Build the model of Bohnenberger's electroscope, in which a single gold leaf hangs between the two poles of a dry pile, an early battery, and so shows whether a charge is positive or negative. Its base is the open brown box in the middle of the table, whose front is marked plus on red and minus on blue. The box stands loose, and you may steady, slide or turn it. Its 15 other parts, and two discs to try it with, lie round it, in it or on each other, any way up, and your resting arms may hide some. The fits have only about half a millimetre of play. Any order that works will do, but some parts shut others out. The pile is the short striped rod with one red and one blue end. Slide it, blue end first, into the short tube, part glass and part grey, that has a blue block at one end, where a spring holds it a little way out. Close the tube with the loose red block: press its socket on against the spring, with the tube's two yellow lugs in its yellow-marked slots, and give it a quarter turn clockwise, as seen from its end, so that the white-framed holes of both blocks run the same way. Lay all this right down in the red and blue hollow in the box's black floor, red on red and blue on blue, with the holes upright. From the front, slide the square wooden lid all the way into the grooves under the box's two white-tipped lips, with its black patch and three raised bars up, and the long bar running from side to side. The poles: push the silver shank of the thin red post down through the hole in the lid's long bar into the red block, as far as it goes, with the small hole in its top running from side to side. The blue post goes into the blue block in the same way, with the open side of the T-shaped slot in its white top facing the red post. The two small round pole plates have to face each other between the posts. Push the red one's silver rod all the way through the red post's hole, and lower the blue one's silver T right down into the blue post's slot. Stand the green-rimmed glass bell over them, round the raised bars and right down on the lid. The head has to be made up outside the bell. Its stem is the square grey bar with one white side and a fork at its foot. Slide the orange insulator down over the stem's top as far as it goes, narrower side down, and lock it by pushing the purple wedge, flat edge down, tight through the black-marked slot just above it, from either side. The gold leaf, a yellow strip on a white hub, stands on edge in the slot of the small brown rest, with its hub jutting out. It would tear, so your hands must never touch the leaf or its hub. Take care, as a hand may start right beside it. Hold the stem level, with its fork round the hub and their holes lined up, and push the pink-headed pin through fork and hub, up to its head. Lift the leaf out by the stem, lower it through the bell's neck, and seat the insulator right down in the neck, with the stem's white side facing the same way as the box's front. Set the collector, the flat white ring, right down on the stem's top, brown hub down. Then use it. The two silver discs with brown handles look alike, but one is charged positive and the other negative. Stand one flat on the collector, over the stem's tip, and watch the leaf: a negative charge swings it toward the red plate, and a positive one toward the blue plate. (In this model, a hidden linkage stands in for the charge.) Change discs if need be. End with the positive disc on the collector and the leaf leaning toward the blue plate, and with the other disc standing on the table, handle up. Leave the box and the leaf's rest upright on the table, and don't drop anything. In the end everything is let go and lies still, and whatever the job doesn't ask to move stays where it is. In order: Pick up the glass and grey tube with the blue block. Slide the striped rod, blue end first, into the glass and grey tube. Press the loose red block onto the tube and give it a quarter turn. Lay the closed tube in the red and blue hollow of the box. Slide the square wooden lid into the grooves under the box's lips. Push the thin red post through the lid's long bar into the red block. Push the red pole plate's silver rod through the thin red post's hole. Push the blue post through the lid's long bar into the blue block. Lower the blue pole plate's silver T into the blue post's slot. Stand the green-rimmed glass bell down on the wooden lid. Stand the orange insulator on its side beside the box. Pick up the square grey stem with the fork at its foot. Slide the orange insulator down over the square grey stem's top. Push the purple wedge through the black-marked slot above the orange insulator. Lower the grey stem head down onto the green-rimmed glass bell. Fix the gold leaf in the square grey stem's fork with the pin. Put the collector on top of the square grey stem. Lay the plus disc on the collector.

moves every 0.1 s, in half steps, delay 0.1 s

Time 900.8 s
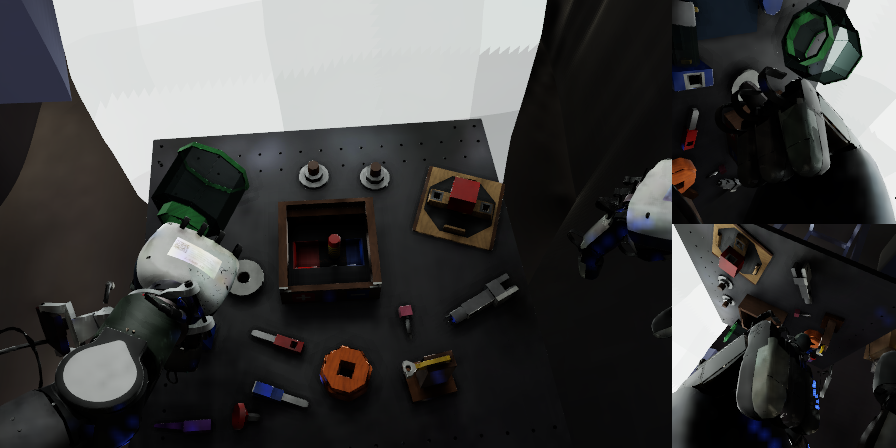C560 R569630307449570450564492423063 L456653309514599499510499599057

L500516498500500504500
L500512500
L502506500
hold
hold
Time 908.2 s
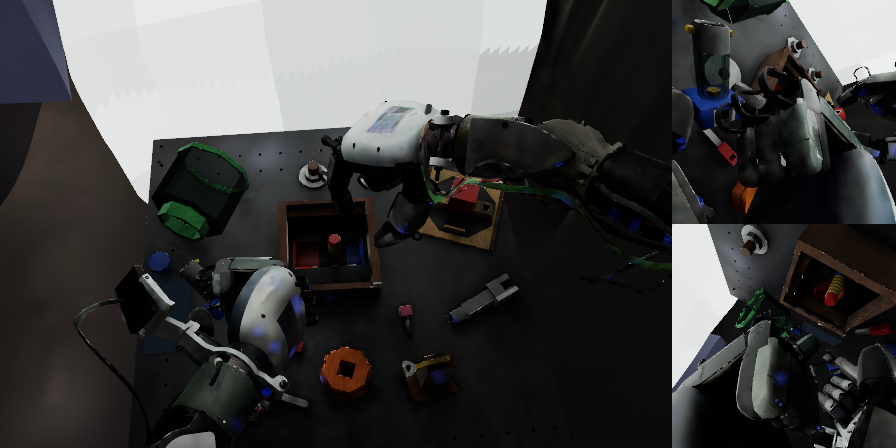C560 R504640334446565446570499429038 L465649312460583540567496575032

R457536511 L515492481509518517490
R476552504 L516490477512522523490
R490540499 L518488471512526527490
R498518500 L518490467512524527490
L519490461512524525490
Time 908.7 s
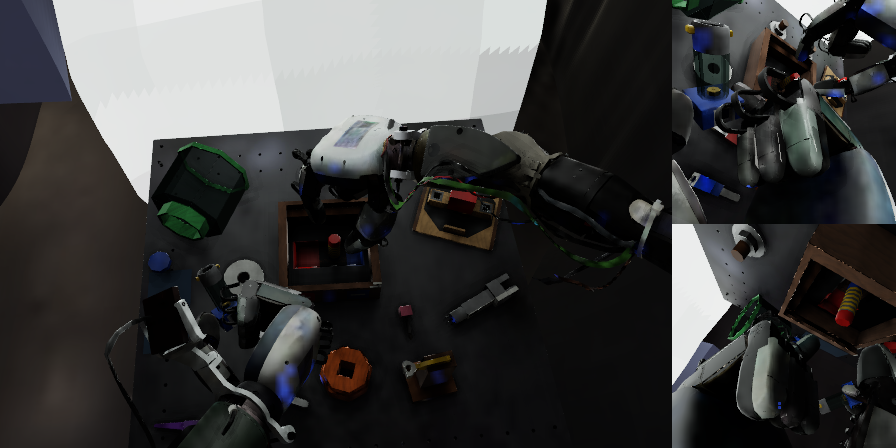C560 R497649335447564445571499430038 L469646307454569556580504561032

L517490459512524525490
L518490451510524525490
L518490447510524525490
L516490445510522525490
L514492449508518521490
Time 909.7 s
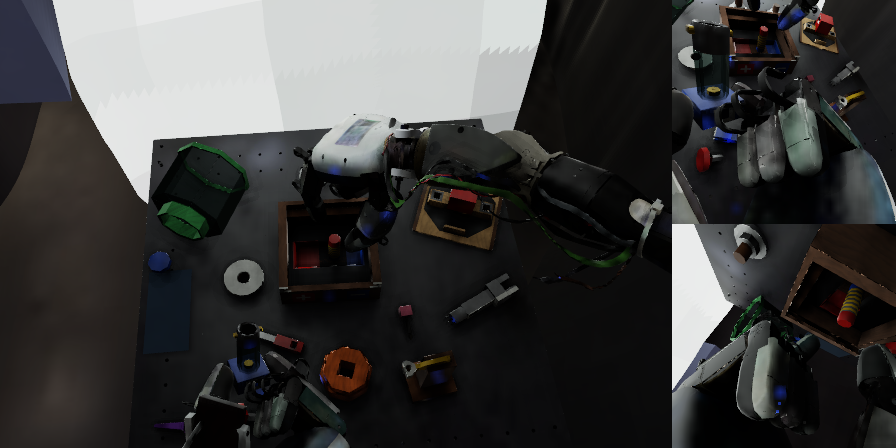C560 R497649336446564446571500429038 L475642290456540580590526536032

L505496480504506506490
L505496484504506506490
L507496484502506506490
L507496482502506506490
L505496484504504504490
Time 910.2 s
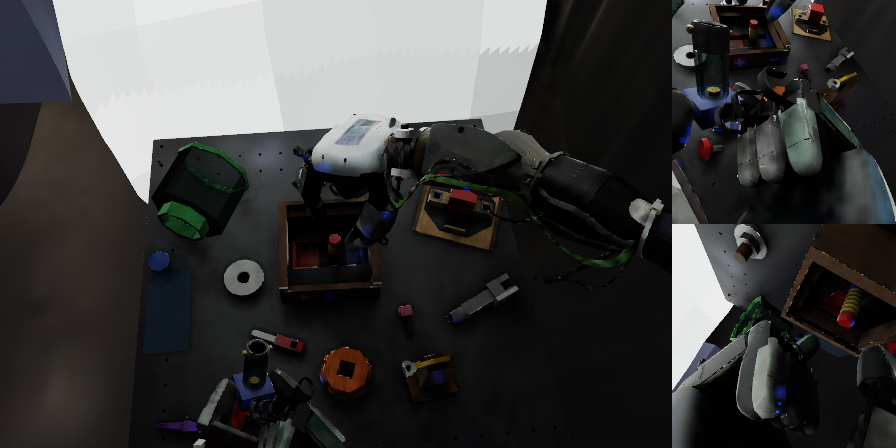C560 R497649336446564446571500429038 L477641286459536584590531531032

L503496492
L502498496
hold
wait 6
R500516498
R500528498
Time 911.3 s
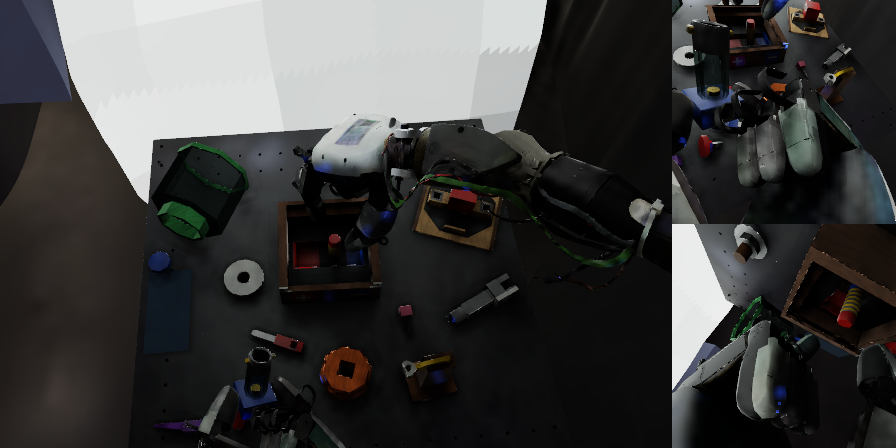C560 R497649336446564446571500429038 L477641284459534585590532531032

R500534496498500502500
R500524496
R500518496
R500518498
R500520498
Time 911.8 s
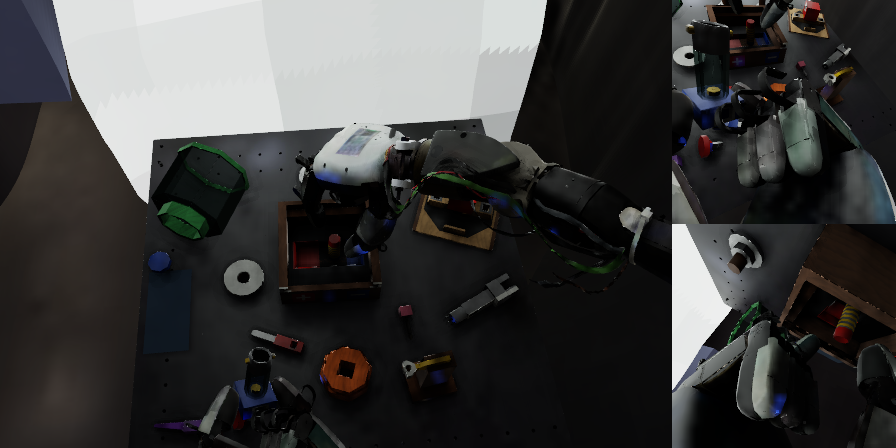C560 R497654337445564446571501429038 L477641284459534585590532531032

R500520496
R500518496
R498512494498502500484
R497510492498502500484
R498506494500500500484
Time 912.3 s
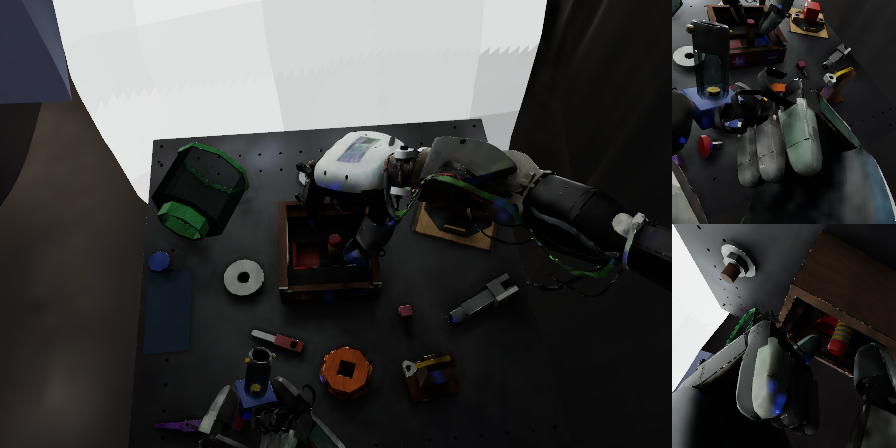C560 R497657336445564446570501429029 L477641284459534585590532531032

R498504494498498500492
R500504496
hold
hold
hold
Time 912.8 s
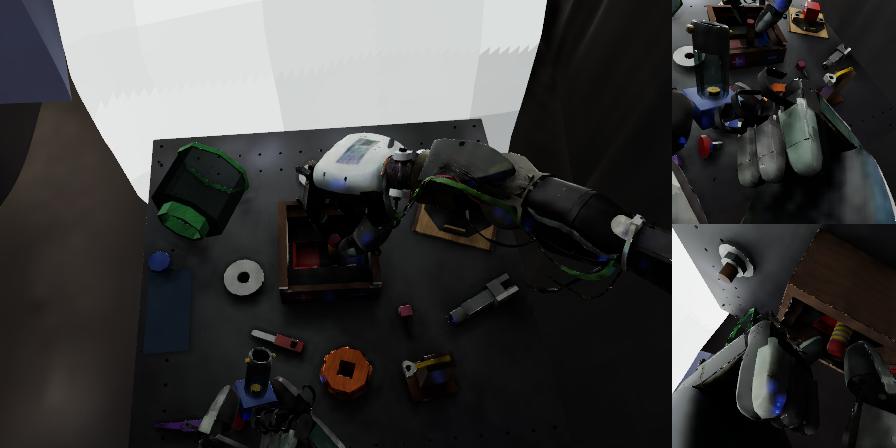C560 R497657336444563446570501429018 L477641284459534585590532531032

R500502496500500498494
R500502498500500498494
R500500500500498500495
hold
hold
hold
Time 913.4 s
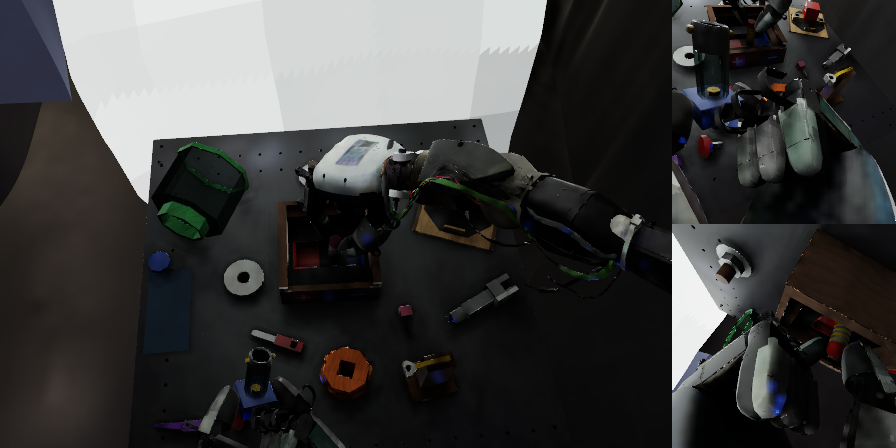C560 R497657336445563446571500429014 L477641284459534585590532531032

hold
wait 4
R500500500500500500488
R500500500500500500488
R500500500500500500489
R498500500500500500489
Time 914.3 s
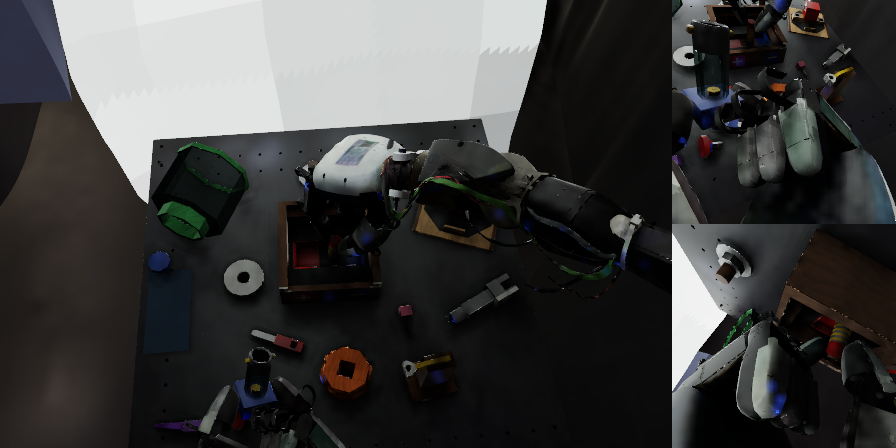C560 R497657336445563445571500429014 L477641284459534585590532531032

R500500500500500500489
R500502500
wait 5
R498474496
R498448494
R490434479496492506490
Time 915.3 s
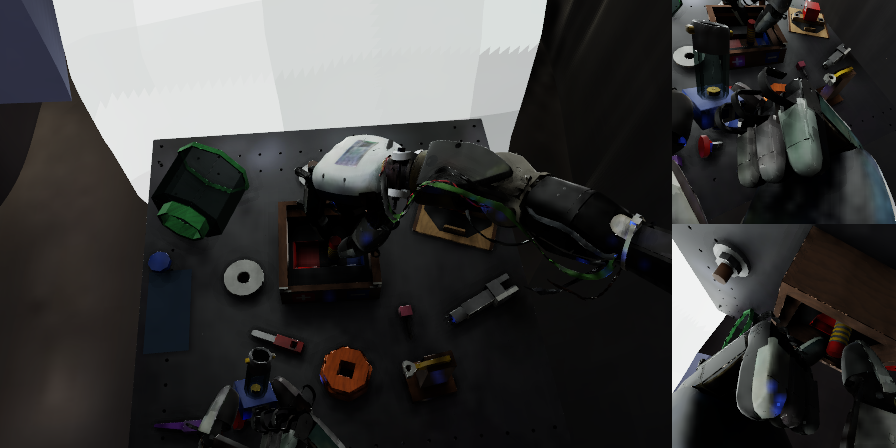C560 R497656335445563445570499429014 L477641284459534585590532531032

R486432467491486509490
R489448465489488507490
R485452459489488507490
R481450453487486509490
R480448448485484511490
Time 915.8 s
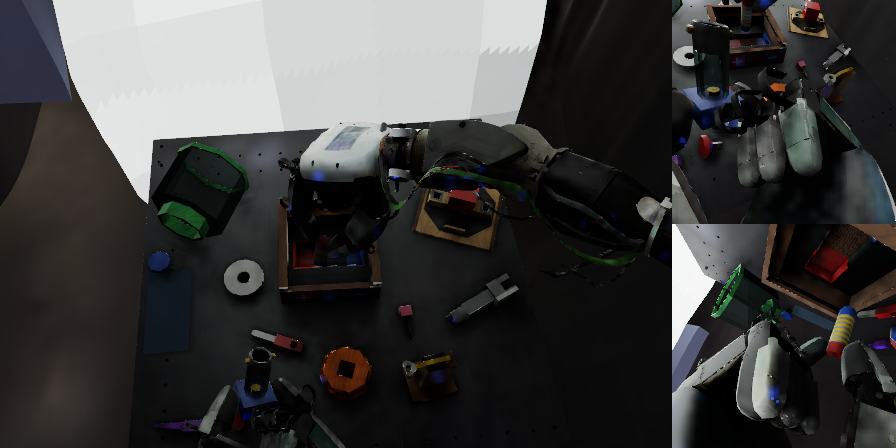C560 R493642327447554435576498436014 L477641284459534585590532531032

R480448448483484511490
R480448446483484511490
R482448449485484511490
R480448448483484511490
R480448446483484511490
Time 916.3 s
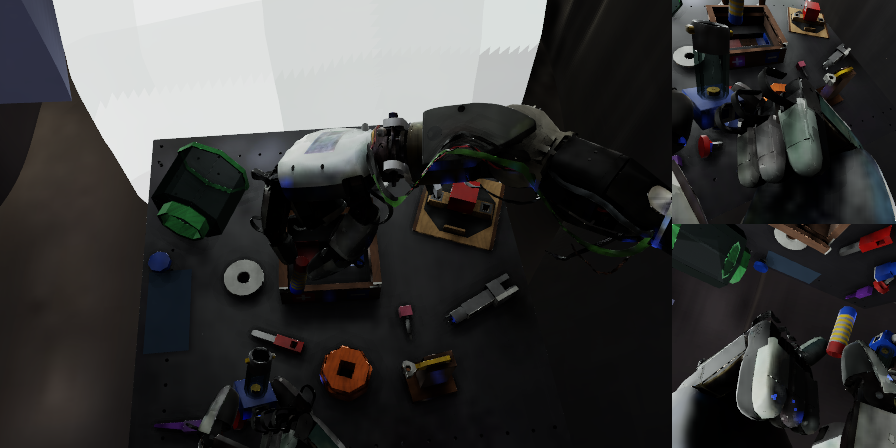C560 R488630314452539421585497447014 L477641284459534585590532531032

R480450448485484511490
R480454450485486509490
R483462459487488507490
R484468467491490507490
R488474473492492505490
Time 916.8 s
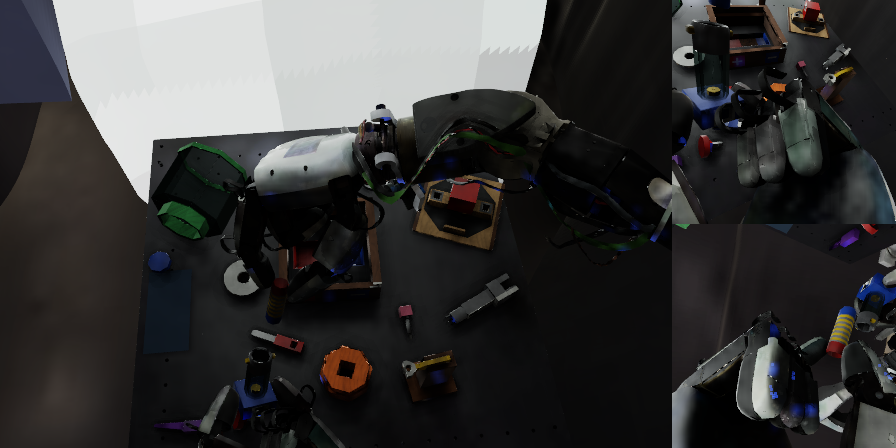C560 R484620303458525413590497456014 L477641284459534585590532531032

R492478477494492504490
R493486485496496504490
R493494485498498504490
R495500486498498502490
R495502484498496502490
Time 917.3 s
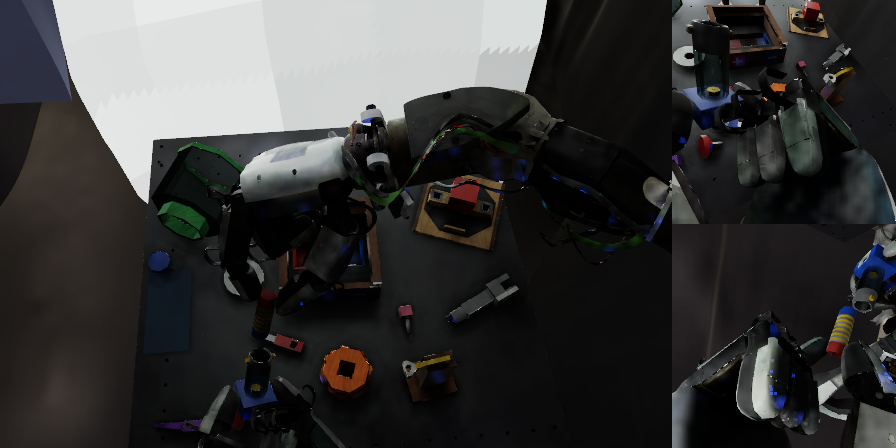C560 R482616299462520410592499461014 L477641284459534585590532531032

R495504486
R493504483496498502490
R495504486
R497504492
hold
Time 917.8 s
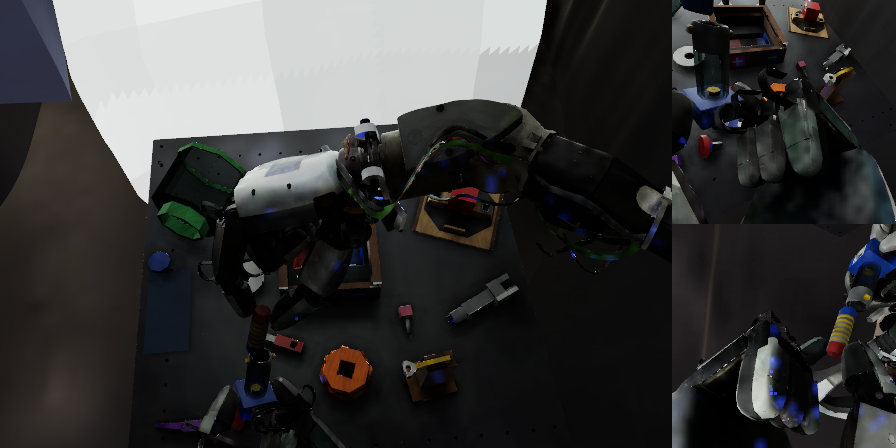C560 R481617296463518409593499462014 L477641284459534585590532531032

hold
hold
R504500496500496494490
R508500497501494488490
R506500498503496492490
hold
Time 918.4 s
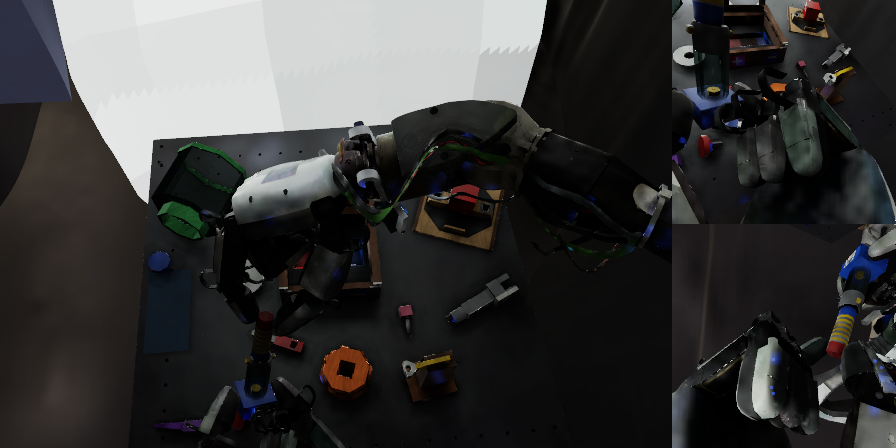C560 R482618295466519408593494464014 L477641284459534585590532531032

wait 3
R502498502
R500504498
R498510494
R498510494
R498512494
R499514492
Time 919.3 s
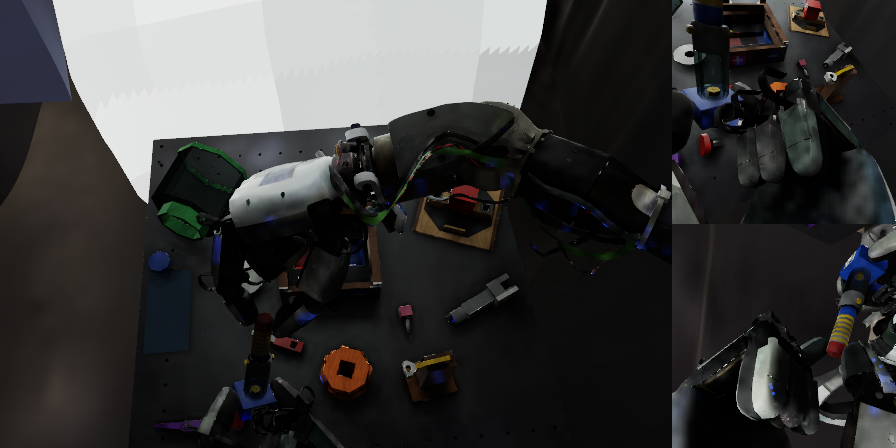C560 R481619295466520408593495464014 L477641284459534585590532531032

R499512492
R499512492
R497514492
R499512492
R499512492
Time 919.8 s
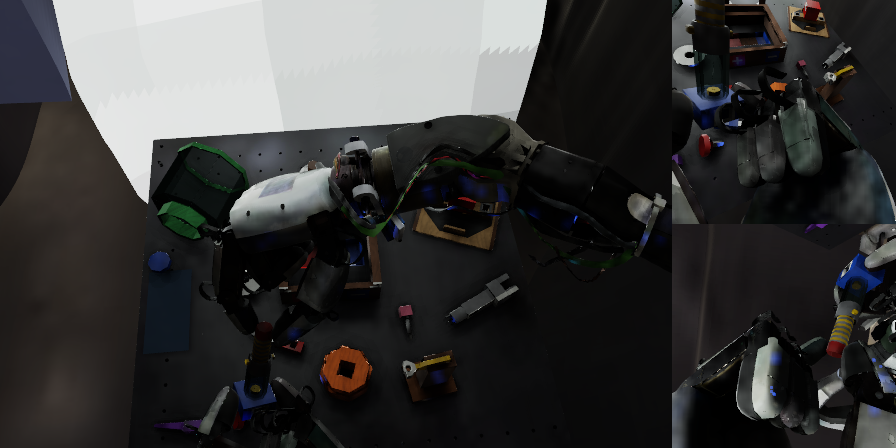C560 R481622293466520408593494464014 L477641284459534585590532530032

R497512492
R499510492
R499512492
R497514492
R499512492
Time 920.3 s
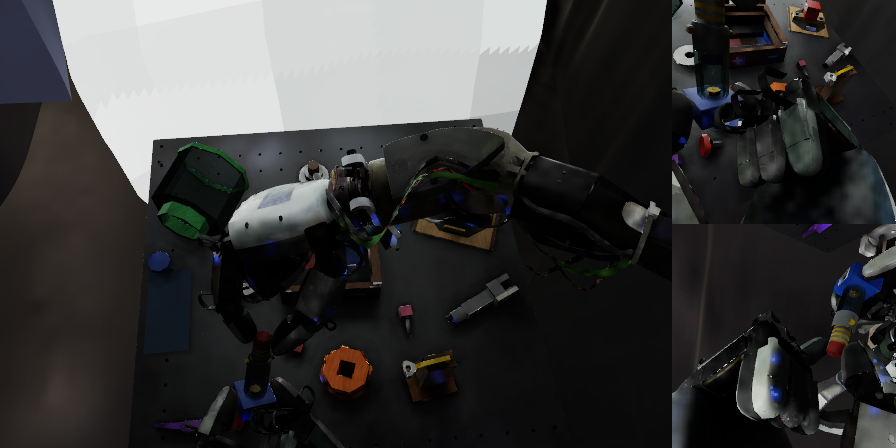C560 R481624292466520408593495464014 L477641284459534585590532531032

R500506496
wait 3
R498504496
R498508496500502498490
R500506496
hold
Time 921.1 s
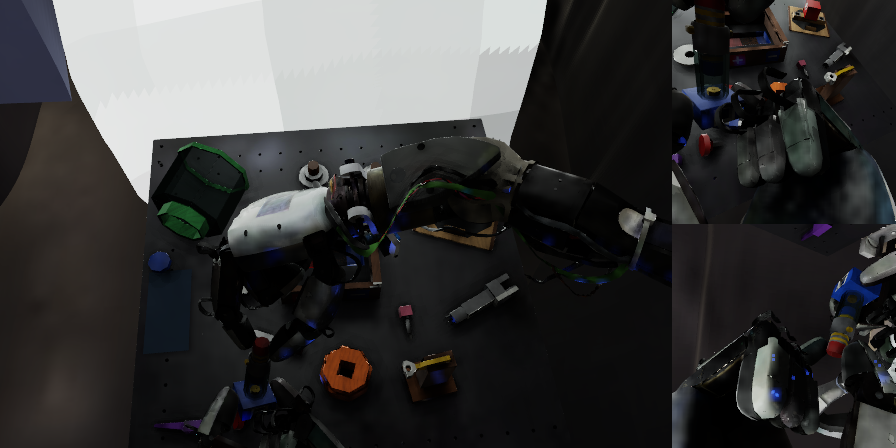C560 R480626291465521409593494463014 L477641284459534584590532531032

hold
hold
hold
R500502500500500500518
R500502500500500500518
R500502500500500500512
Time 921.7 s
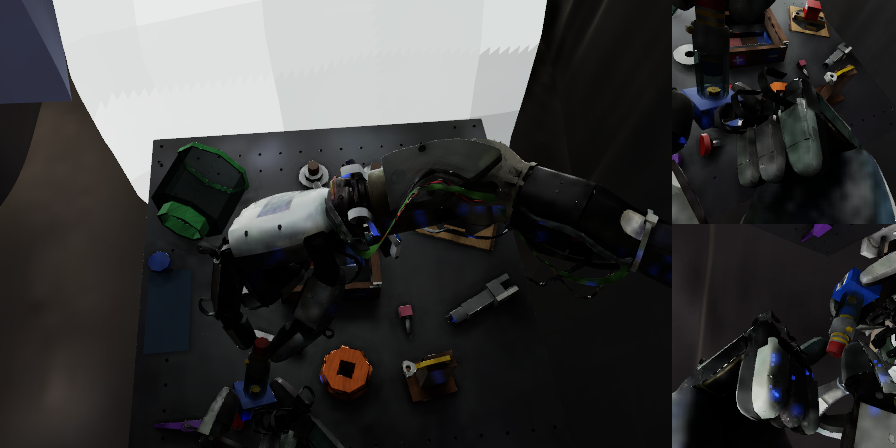C560 R480626291465521409593494463016 L477641284459534585590532530032

R500500500500500500509
R500500500500500500507
R500500500500500500506
R500500502500500500505
R500500502500500500505
R500500502500500500505
R500500500500500500505
R500488500500500500505
R500476502500500500505
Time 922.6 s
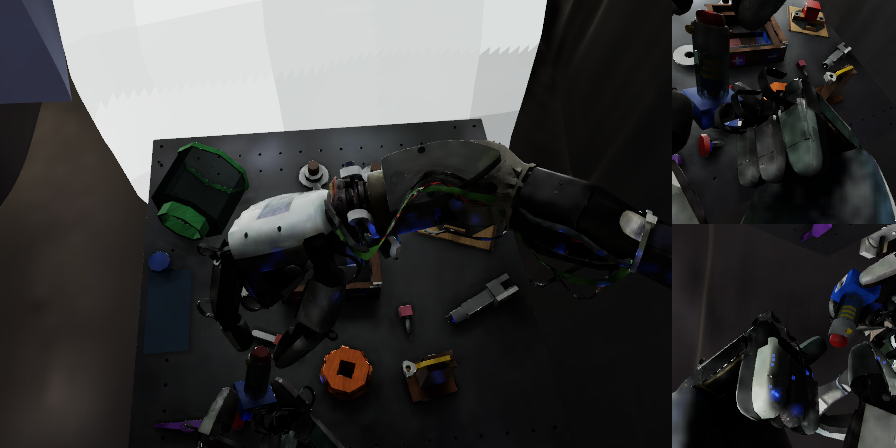C560 R481626291465520409593493463022 L477641284459534585590532530032

R498456502502500502505
R498442502502500502505
R500460502
R502484504
hold
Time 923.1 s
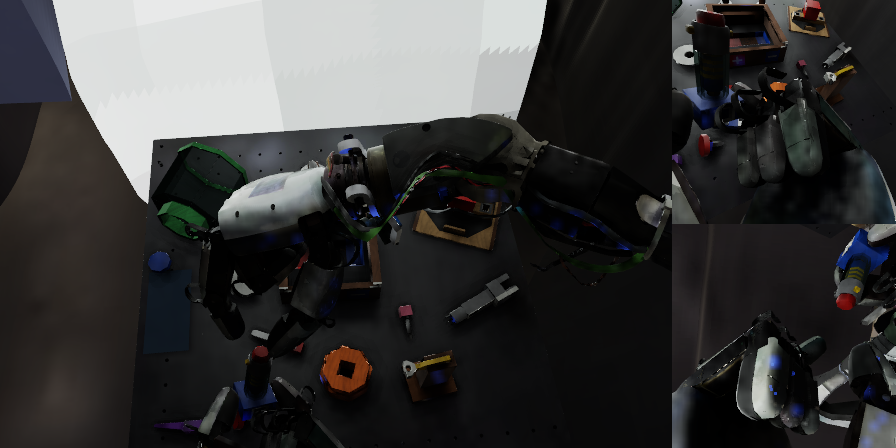C560 R480617291465520409593494463023 L477641284459534585590532530032

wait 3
R506506531502512502508 L530496504500512502490
R510512559504524504508 L560492508500524504490
R510514559504524504507 L558492508500524502490
R515516563504524502509 L554490508502522502490
R519518566504526502509 L558488506504524504490
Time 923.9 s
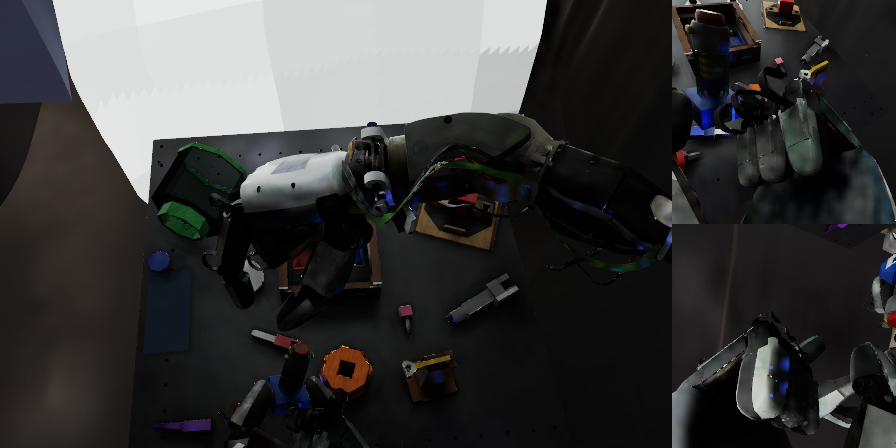C560 R482619301453522414587497451026 L488640285472533590593534516032

R521522570504528502508 L560486504504524502490
R529522572504530500510 L556486504502524502490
R533524571504530498509 L552488502504524504490
R535524571506530498508 L550486504506524506490
R523514546504518500506 L530494504502514504490
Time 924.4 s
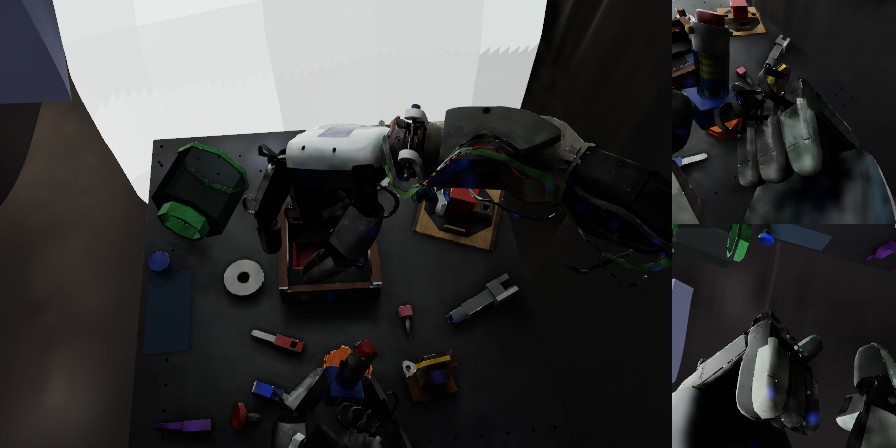C560 R488625316435525429574500433032 L501636286489529595592538499032

R525514544504518500510 L526494504502514504490
R530516554504524498510 L530496504505520508490
R536520559504528496508 L534494506505524510490
R541520565508530497509 L529496510505524510490
R543520567510532497508 L527494512507524513490
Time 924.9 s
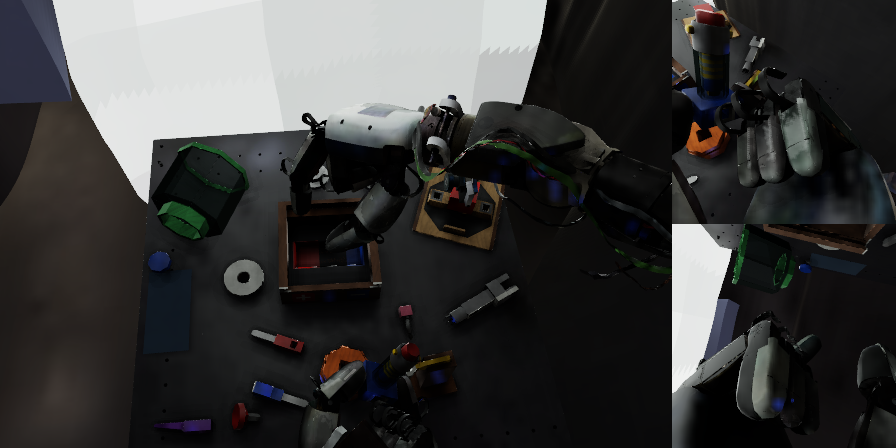C560 R494629327425529441562503422037 L508635286503526596589543486032

R536516555508526497507 L519496509507520511490
R538514551508528497510 L517496509505520510490
R542514553508530495509 L517498509507526515490
R533512539504524496508 L511498511505520510490
R539514539507526492509 L507496513505520510490
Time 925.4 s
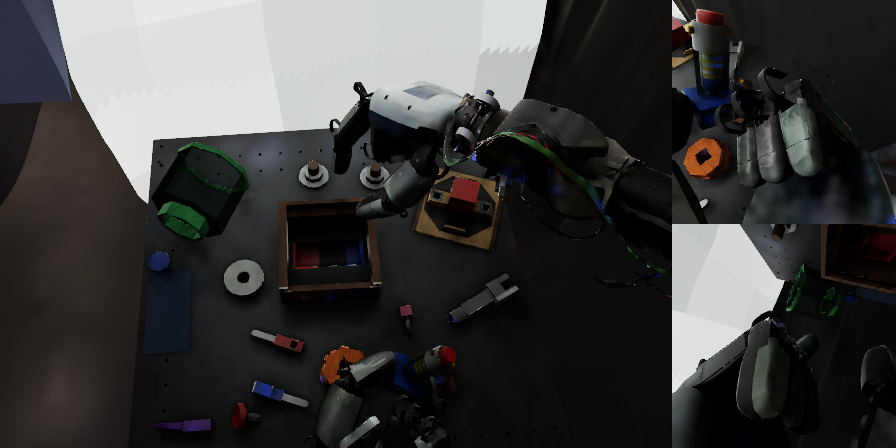C560 R504633342414537465540508409043 L514634288521522595579554470032

R547518542507532488508 L509496511505526514490
R538516531505524490507 L505498508503520510490
R544516525501524490506 L497498512503518508490
R552522526501528488506 L495500510503524512490
R543518519501524492505 L493502510499518510490
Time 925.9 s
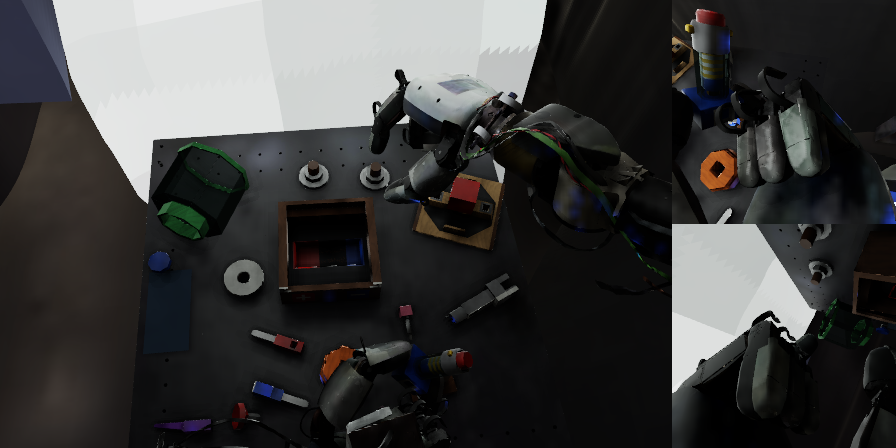C560 R514637350412546486520509402047 L516634288539521590566562457032

R551522516501522486505 L485500513501518510490
R559526514499524484505 L479504510499524512490
R549522512497522488505 L479506510497518510490
R555522512497524484505 L461514517493518512490
R561522511495530482505 L445524516491526515490
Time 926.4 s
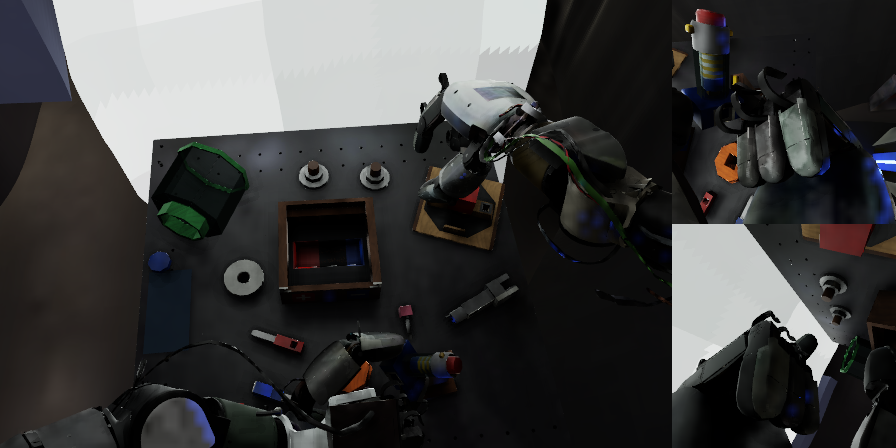C560 R526642354417556501504508400047 L513635290552524582553567448032

R542514505497520488505 L453520519493516512490
R531508508495520488505 L444518522489508509490
R527504510495520488505 L443516512487512509490
R521500510495520490500 L441518510487512509490
R510500507498512494500 L459510513492504505490
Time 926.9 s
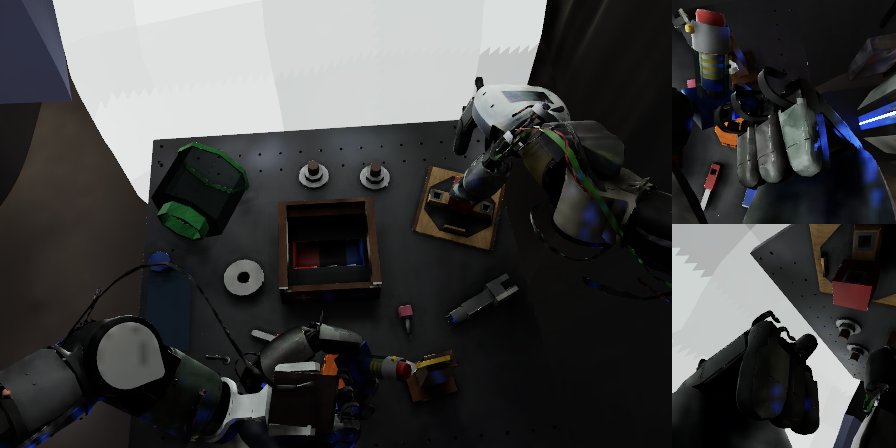C560 R537645356427567513486505401048 L501640291561535571537567435032

R514502503493518489500 L479504508
R522506500487524481500 L496500502
R512502501491518489500
R498508500496508496500
R498516498
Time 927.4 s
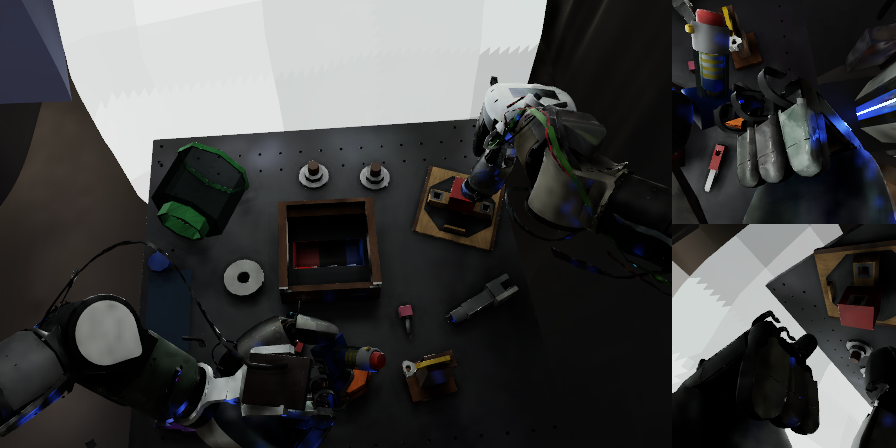C560 R541646356436575519473501404048 L496641294560538570535566434032

R500518498
R502518498498502498500
R502516500
R500516498498504498500
R502516498
